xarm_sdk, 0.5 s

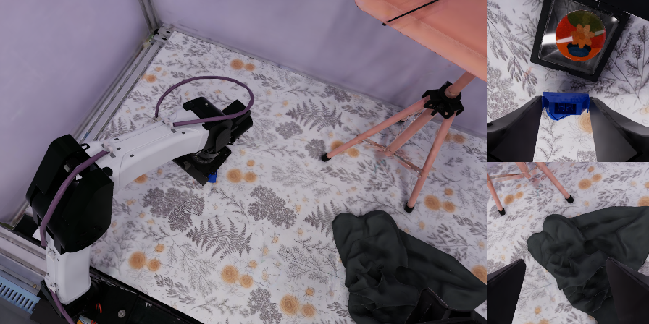R 253 -295 251, 92 -11 -38, -21 -94 -25, 84. L 373 197 34, 5 34 -94, 98 -22 -2, 47. Camera 152 1 760, 35 16 -92, 41 -91 0
right.set_servo_cartesian([253.1, -294.5, 250.9, -146.8, -63.1, -43.0])
right.set_gripper_position(850)
left.set_servo_cartesian([373.4, 197.5, 33.6, -178.7, -20.2, 77.0])
left.set_gripper_position(474)

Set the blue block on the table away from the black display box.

right.set_servo_cartesian([253.1, -294.6, 251.0, -146.8, -63.1, -43.0])
left.set_servo_cartesian([289.7, 311.2, 73.6, -178.9, -20.0, 63.7])
left.set_gripper_position(360)
